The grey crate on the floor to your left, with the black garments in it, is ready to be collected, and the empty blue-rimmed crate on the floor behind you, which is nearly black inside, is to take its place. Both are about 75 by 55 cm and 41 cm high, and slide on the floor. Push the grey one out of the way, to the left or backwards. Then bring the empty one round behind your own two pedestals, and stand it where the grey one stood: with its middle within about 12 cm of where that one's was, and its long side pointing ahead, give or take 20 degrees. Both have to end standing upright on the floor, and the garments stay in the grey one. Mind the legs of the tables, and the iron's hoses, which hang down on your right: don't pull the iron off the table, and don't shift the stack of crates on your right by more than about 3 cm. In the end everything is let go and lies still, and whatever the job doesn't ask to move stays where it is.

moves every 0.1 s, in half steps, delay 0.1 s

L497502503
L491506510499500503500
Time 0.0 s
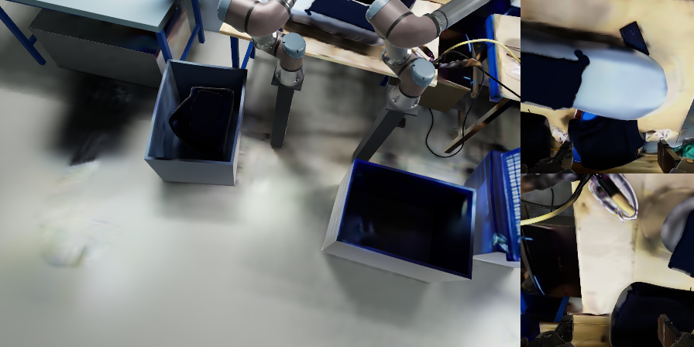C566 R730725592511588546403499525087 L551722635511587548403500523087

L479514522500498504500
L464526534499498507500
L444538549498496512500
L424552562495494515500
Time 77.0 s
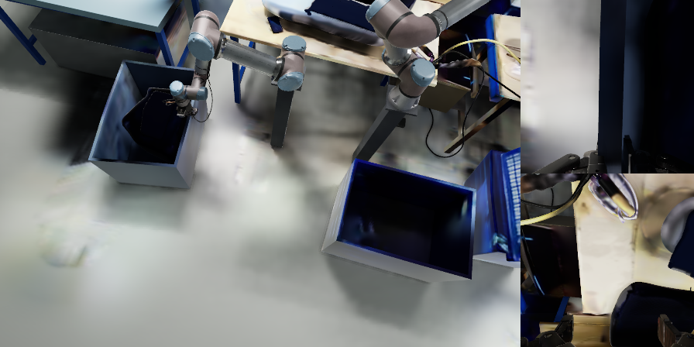C566 R730725592511588546403499525087 L398913530506599509401504513020

L481500501
L481498501
L483498501498502501490
L483498501
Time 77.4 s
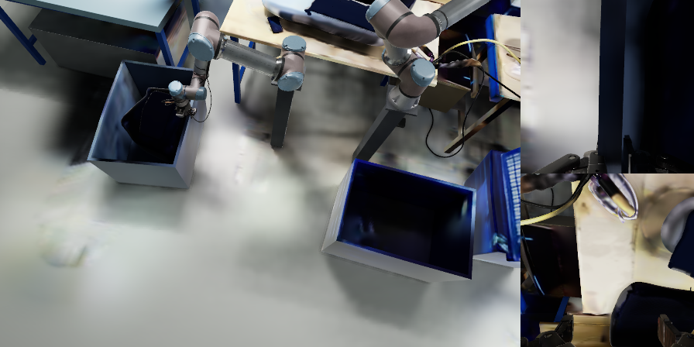C566 R730725592511588546403499525087 L397913530506599509401504513020

L486498502
L486498502
L484498504
L486498503
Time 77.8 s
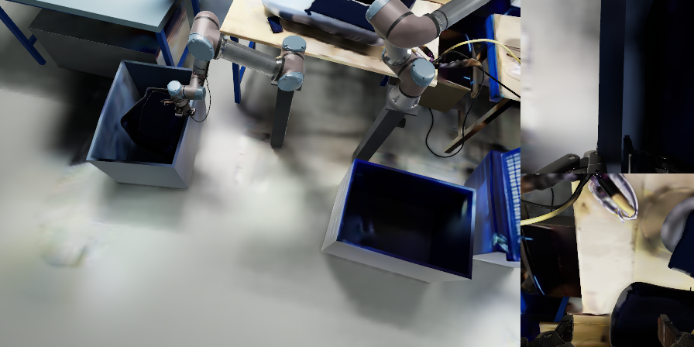C566 R730725592511588546403499525087 L396913529506599509401505513020

L486498503
L486498503
L484498504
L484498502
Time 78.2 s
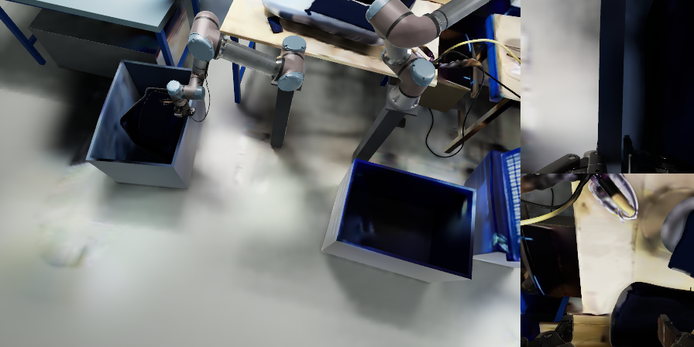C566 R730725592511588546403499525087 L395913529506599508401505513020

L484500502
L488500503
L490500502
L492498501
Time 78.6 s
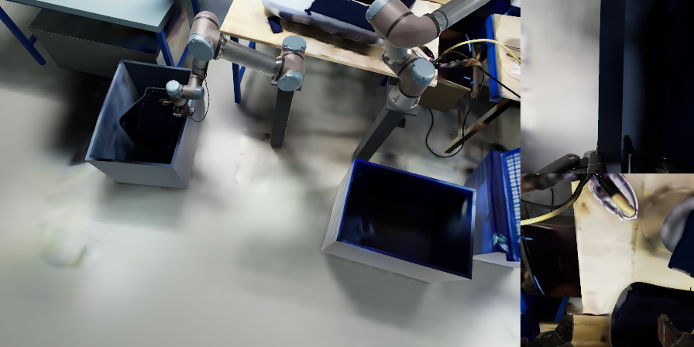C566 R730725592511588546403499525087 L394913529506599508401505514020

L493498503
L493498503
L493498503
L493498503
L493498503
L493498503
L493498503
L492498501
L493498503
L492498501
L492498501
L490498502
L490498502
L488498503
L486498502
L486498502
L484498502
L482498503
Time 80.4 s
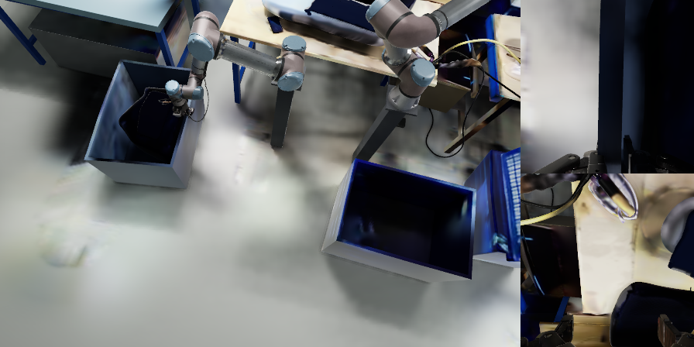C566 R730725592511588546403499525087 L393913530506599508401505514020

L479498502
L479498502
L477498501
L477498501
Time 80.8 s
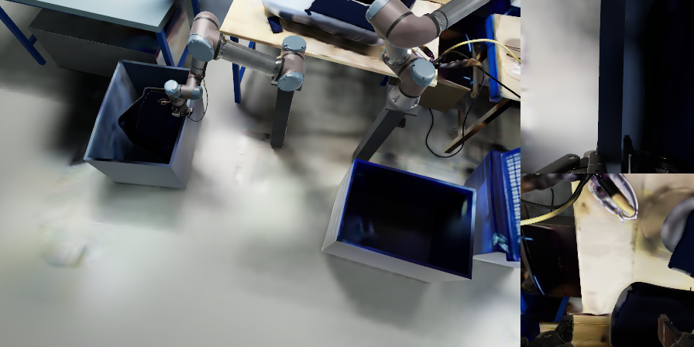C566 R730725592511588546403499525087 L392913530506599508401505514020

L475498502
L475498502
L473498502
L473498502501502502490
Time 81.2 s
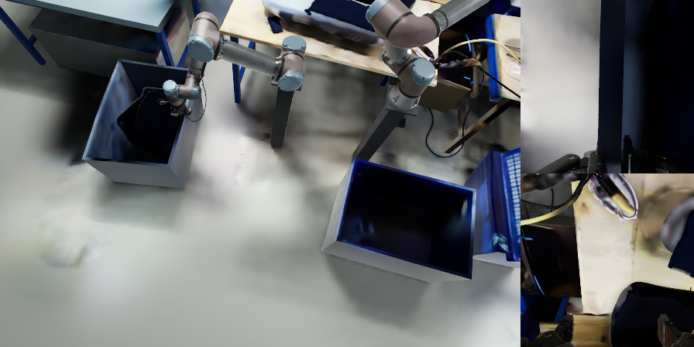C566 R730725592511588546403499525087 L389913530506599508401505514020

L473498502
L473498502
L473498502
L473498502
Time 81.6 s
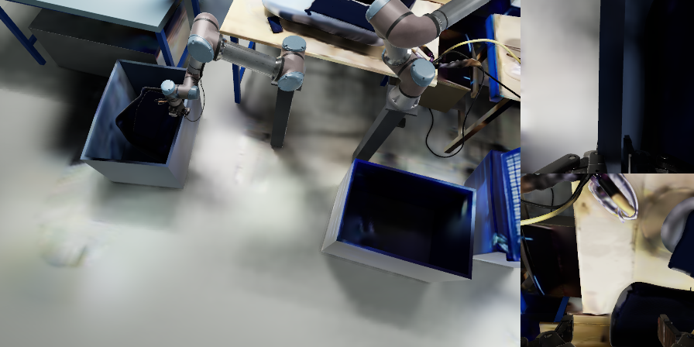C566 R730725592511588546403499525087 L387913530506599508401505514020

L473498502
L475498502
L475498502
L475498502
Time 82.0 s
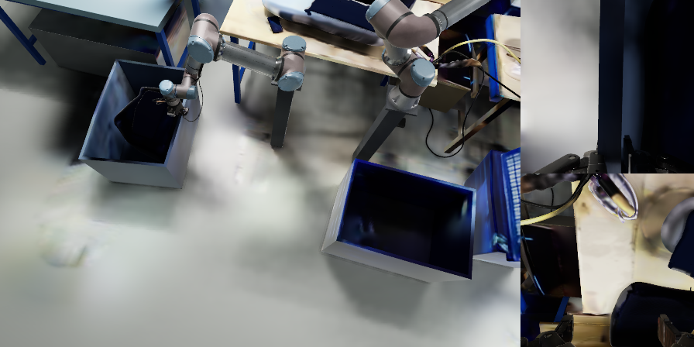C566 R730725592511588546403499525087 L385913530506599508401505514020

L473496502
L473496502
L473496502
L473498502
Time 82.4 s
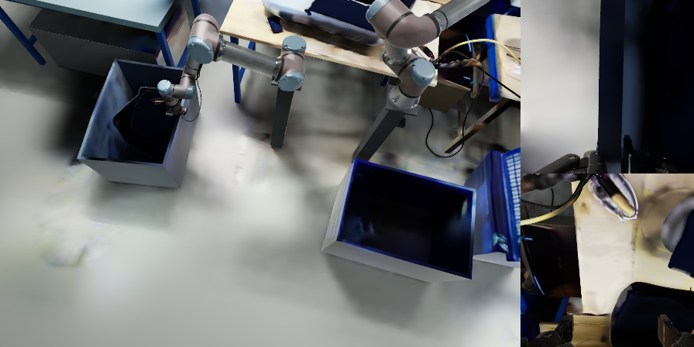C566 R730725592511588546403499525087 L382913530506599508401505514020

L473498502
L473498502
L473498502
L473496502
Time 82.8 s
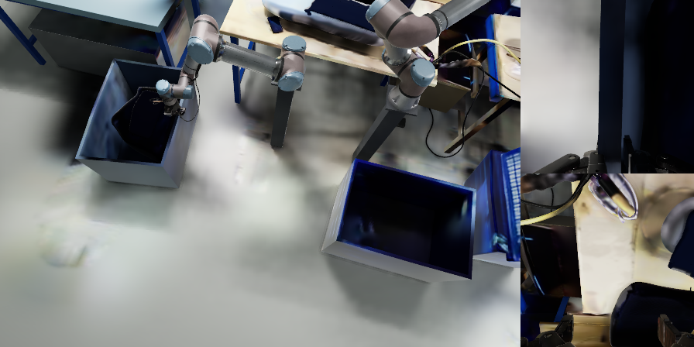C566 R730725592511588546403499525087 L380913530506599508401505514020

L473496502
L473496502
L473498502
L473498502
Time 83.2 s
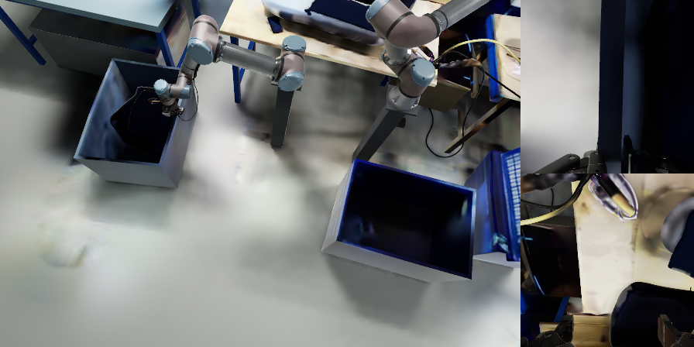C566 R730725592511588546403499525087 L378912530506599508401505514020

L473498502
L473498502
L473496502
L475496502
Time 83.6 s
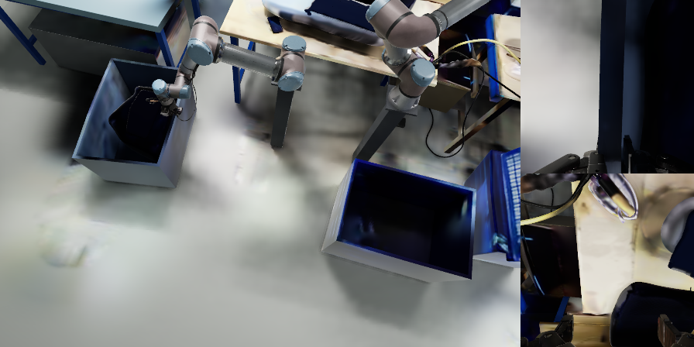C566 R730725592511588546403499525087 L375913530506599508401505514020

L479496502
L479498502
L480498504
L482498503
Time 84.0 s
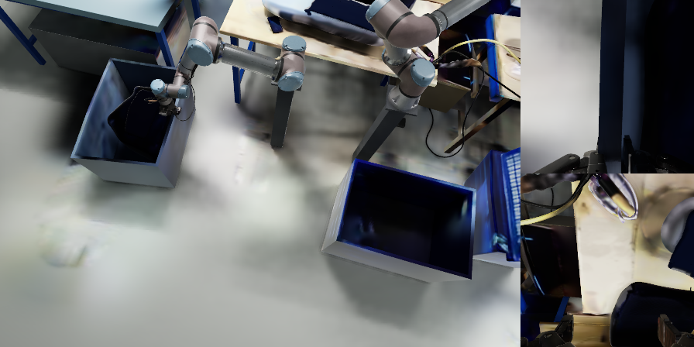C566 R730725592511588546403499525087 L373912530506599508401505514020

L482498503
L482498503
L482496503
L482496503
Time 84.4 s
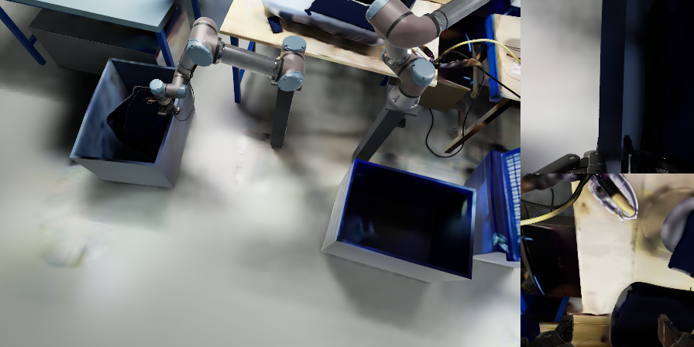C566 R730725592511588546403499525087 L372912530506599508401505514020

L484496502
L484498502
L484498502
L484498502
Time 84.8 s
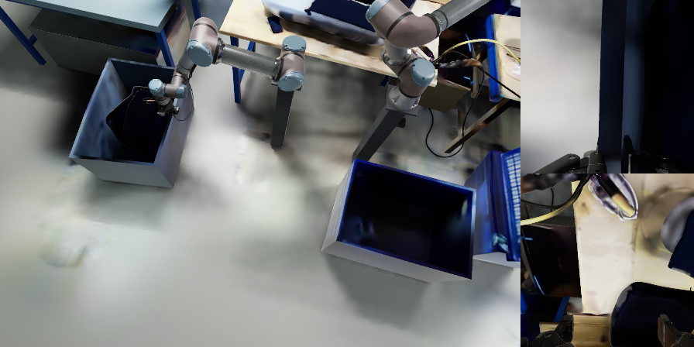C566 R730725592511588546403499525087 L371912530506599508401505514020

L486498502
L486498502
L486496502
L486496502
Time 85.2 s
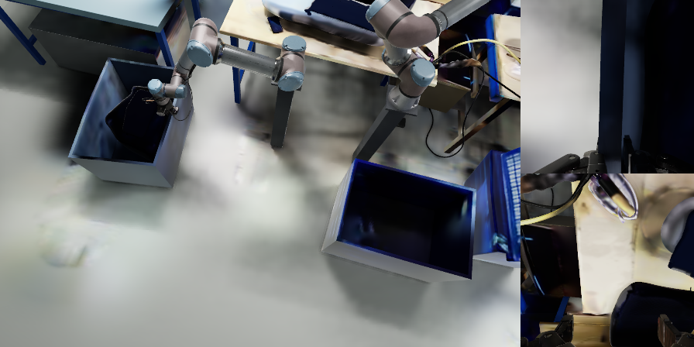C566 R730725592511588546403499525087 L370912531506599508401505514020

L484496502
L486498502
L486498502
L488498503
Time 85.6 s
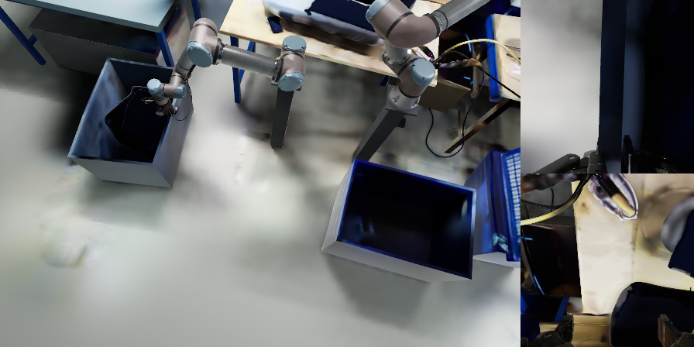C566 R730725592511588546403499525087 L369912531506599508401505514020

L490498502
L492498501
L493498503
L493498503
L493498503
L493498503
L494498500
L494496500
L494496500
L493496503
L493498503
L492496501
L492496501
L490496502
L488496503
L486496502
L484498502
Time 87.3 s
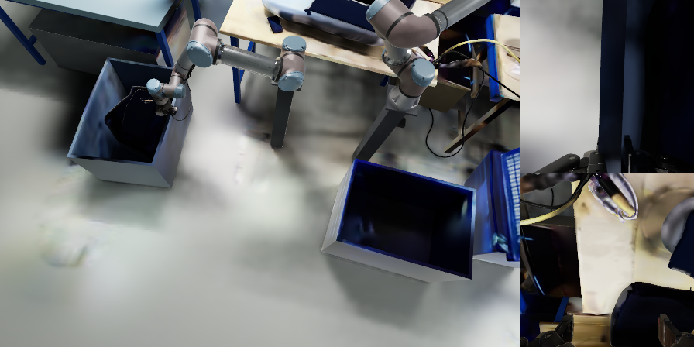C566 R730725592511588546403499525087 L369912531506599508401505514020

L482498503501502502490
L482498503
L479498502
L479496502
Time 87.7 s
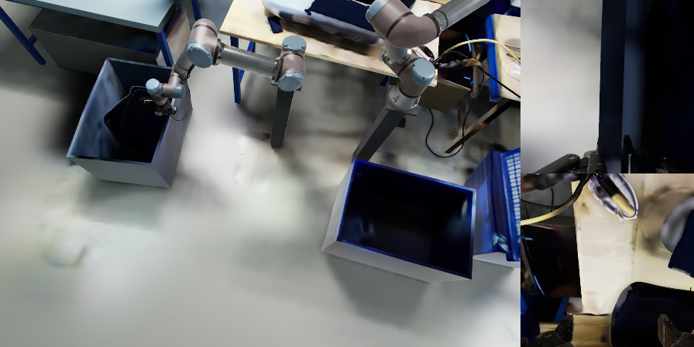C566 R730725592511588546403499525087 L367912531506599508401505515020

L477496503
L476496504
L475496502
L473496502501502502490
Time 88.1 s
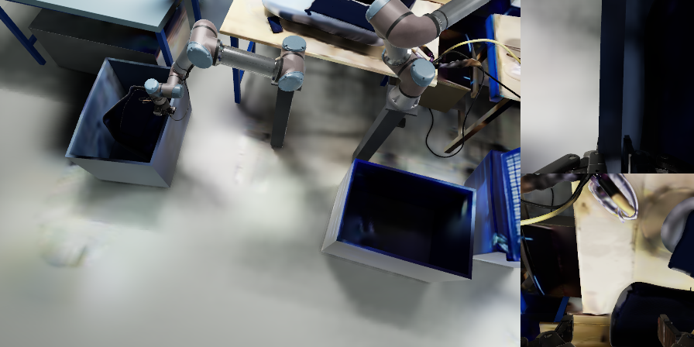C566 R730725592511588546403499525087 L365912531506599509401505515020

L473496502
L473496502
L473498502
L473498502
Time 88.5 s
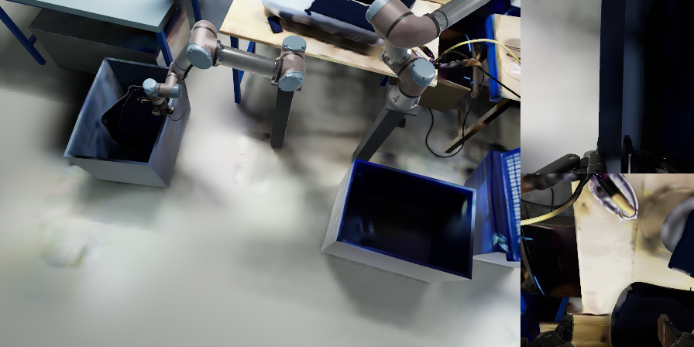C566 R730725592511588546403499525087 L363912531506599509401505516020

L473498502
L473496502
L474496504501502502490
L474496504
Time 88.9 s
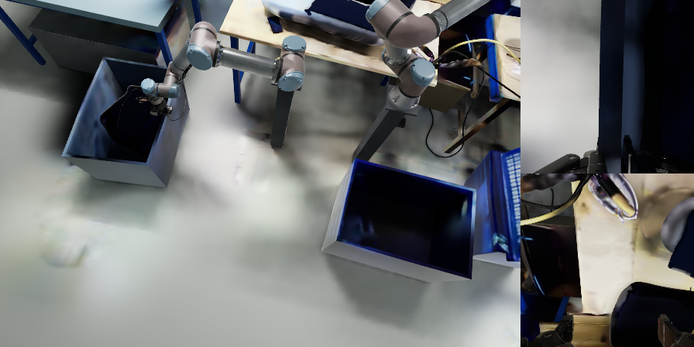C566 R730725592511588546403499525087 L361912531506599509401505516020

L474496504
L474496504
L473496502
L473496502
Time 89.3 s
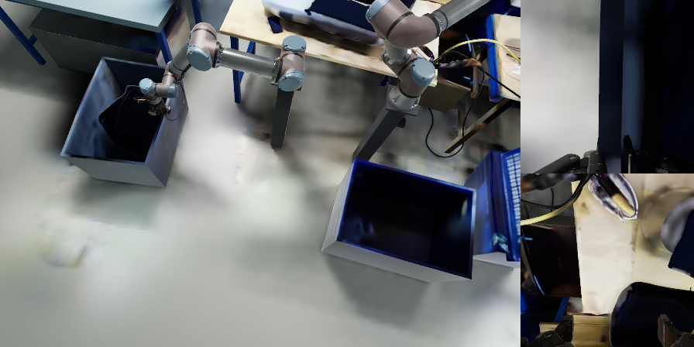C566 R730725592511588546403499525087 L359912531506599509402505517020

L473496502
L473496502
L473496502
L476496504
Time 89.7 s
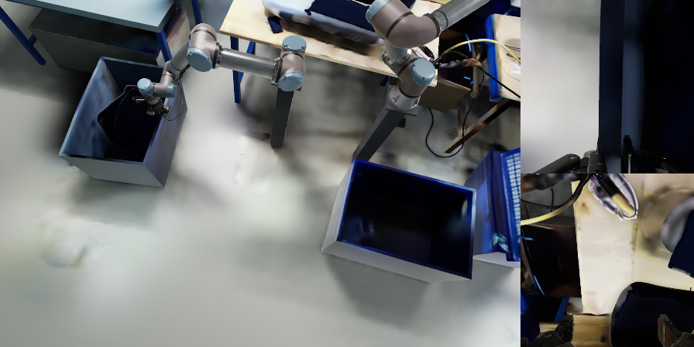C566 R730725592511588546403499525087 L356912531506599509402505517020

L474496504
L474496504
L474496504
L474496504
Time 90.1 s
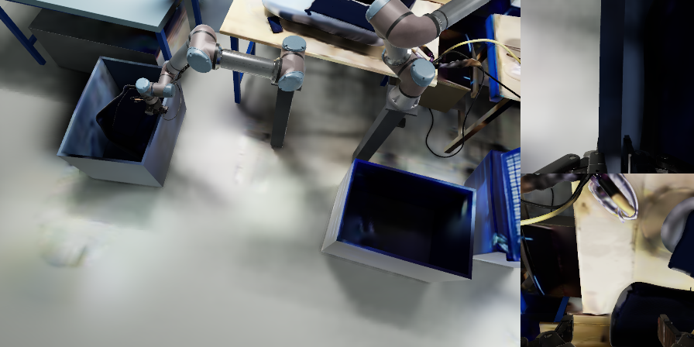C566 R730725592511588546403499525087 L354912531506599509402505517020

L474496504
L474496504
L474496504
L474496504
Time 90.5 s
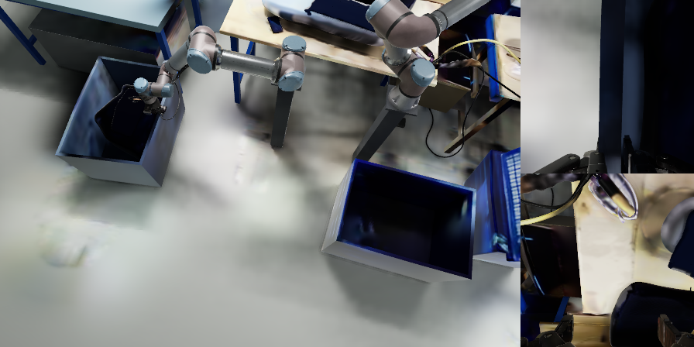C566 R730725592511588546403499525087 L351912532506599509402505517020

L474496504
L474496504
L477496503
L479496502
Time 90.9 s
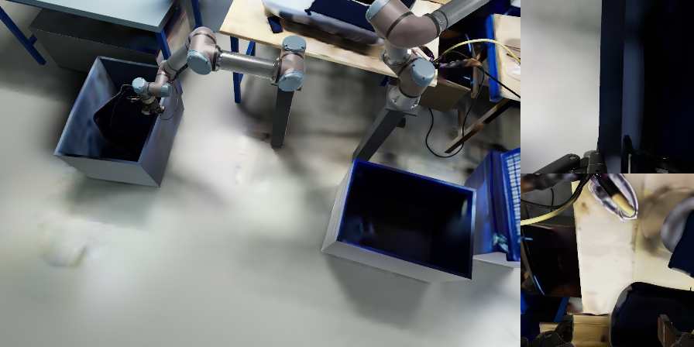C566 R730725592511588546403499525087 L349912532506599509402505517020

L479496502
L482496503
L482496503
L482496503
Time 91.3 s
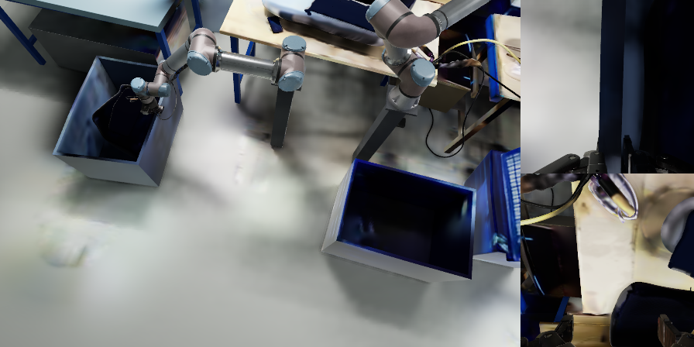C566 R730725592511588546403499525087 L348912532506599509402505517020

L482496503
L484496502
L484496502
L484496502
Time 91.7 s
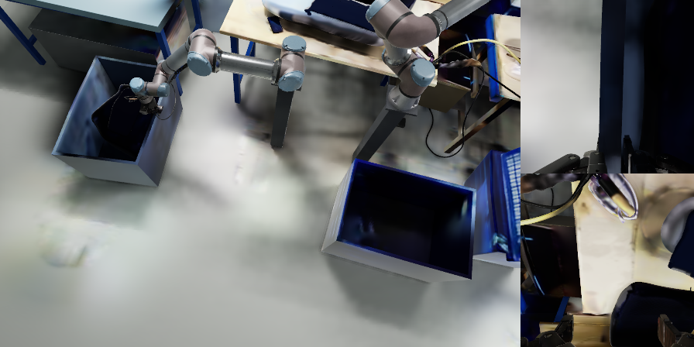C566 R730725592511588546403499525087 L347911532506599509402505517020

L484496504
L484496504
L486496503
L486496503
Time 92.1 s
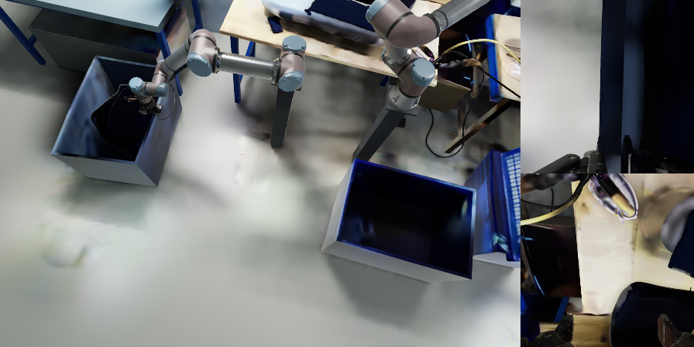C566 R730725592511588546403499525087 L346911532506599509402505517020

L486496503
L486496503
L484496502
L486496503
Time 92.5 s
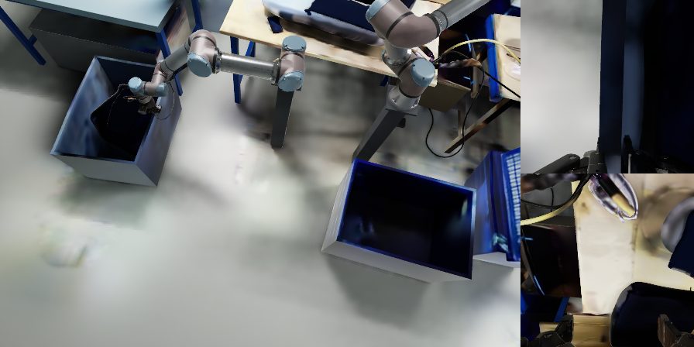C566 R730725592511588546403499525087 L345911532506599509402505517020

L486496503
L490496502
L490496502
L493498503
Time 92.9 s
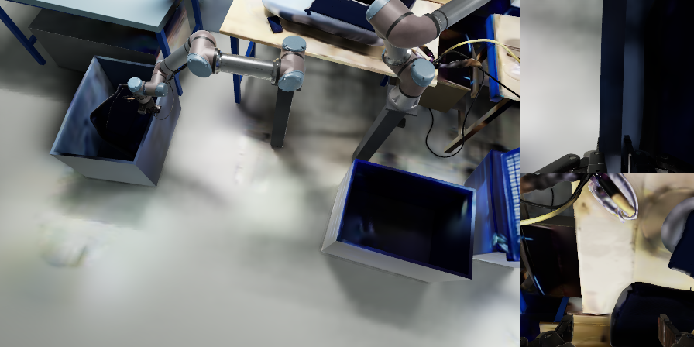C566 R730725592511588546403499525087 L344911532506599509402505517020

L493498503
L493498503
L493496503
L493496503
L493496503
L493496503
L493496503
L493496503
L493496503
L493496503
L492496501
L490496502
L488496503
L486496503501502502490
L484496502
L484496502
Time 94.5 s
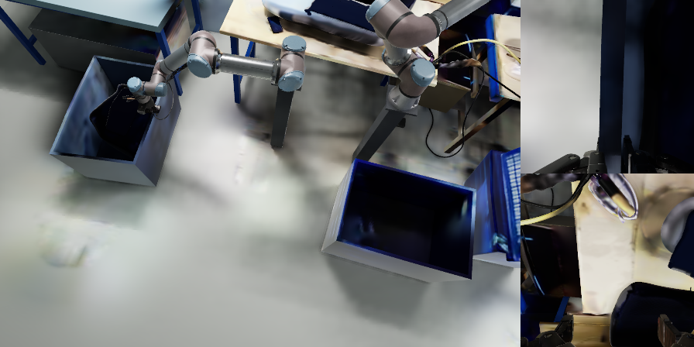C566 R730725592511588546403499525087 L343911532506599509402505517020

L482496503
L480496504
L480496504
L477496503
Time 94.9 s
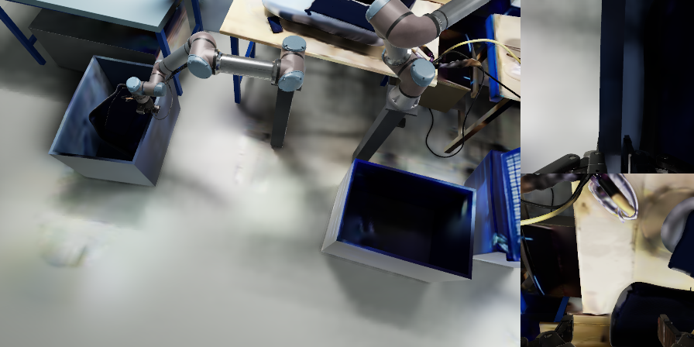C566 R730725592511588546403499525087 L342911532506599509402505518020

L476496504
L476496504501502502490
L474496504
L474496504
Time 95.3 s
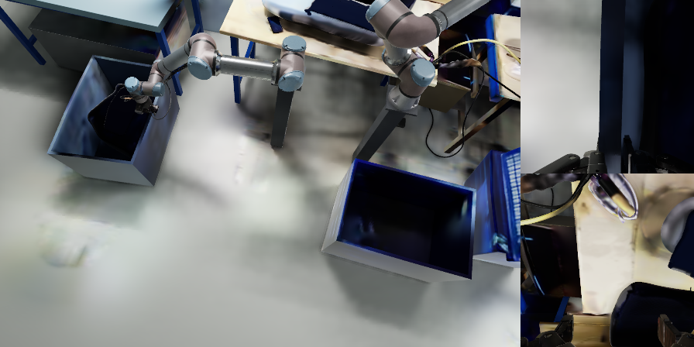C566 R730725592511588546403499525087 L340911532506599509402505518020

L474494504
L474494504
L476494504
L474496504
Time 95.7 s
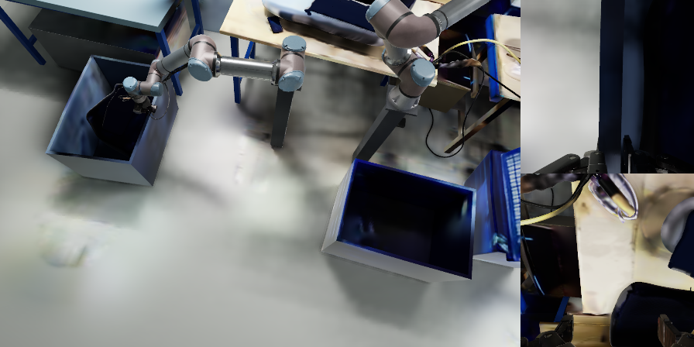C566 R730725592511588546403499525087 L338911533506599509402505518020

L476496504499502503490
L480496504
L480496504
L481496506
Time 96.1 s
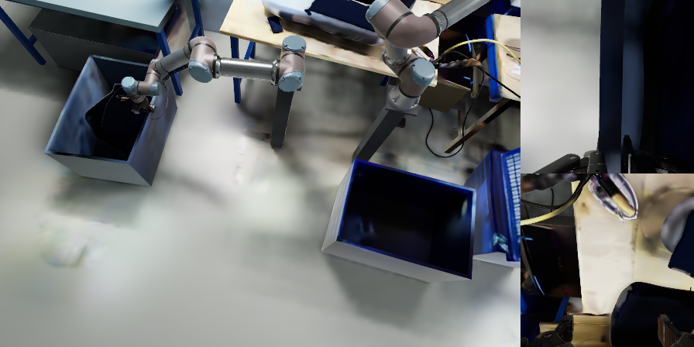C566 R730725592511588546403499525087 L336911533506599509402504519020

L481496506
L481496506
L481496506
L483496505
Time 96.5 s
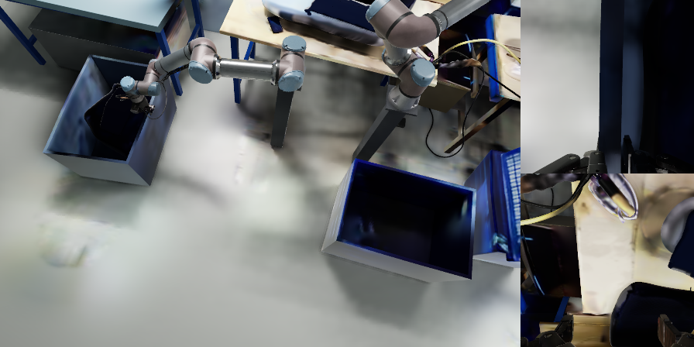C566 R730725592511588546403499525087 L334911533506599508402504519020

L485494506
L485494506
L485494506
L485496506
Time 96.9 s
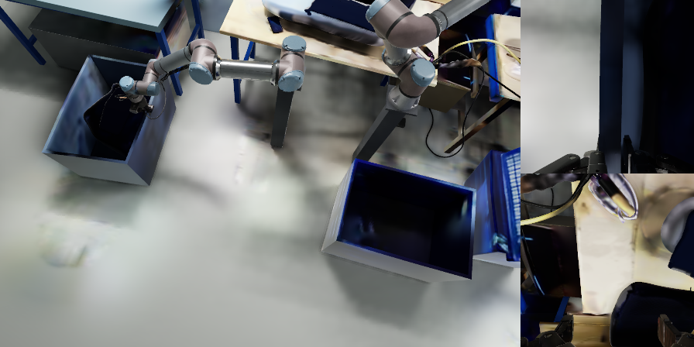C566 R730725592511588546403499525087 L333911533506599508402504519020

L485496506
L485496506
L487496505
L485496506
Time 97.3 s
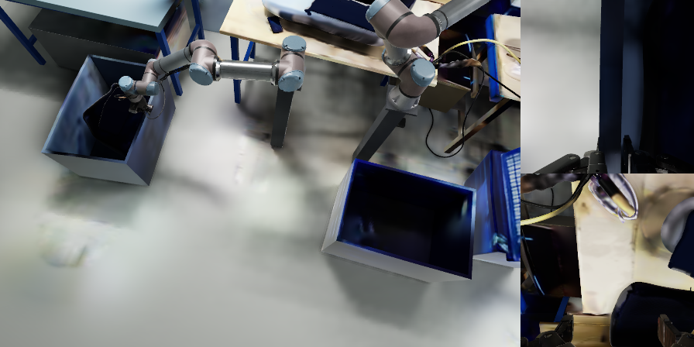C566 R730725592511588546403499525087 L332911533506599508402504519020

L485496506
L485496506
L487496505
L487496505
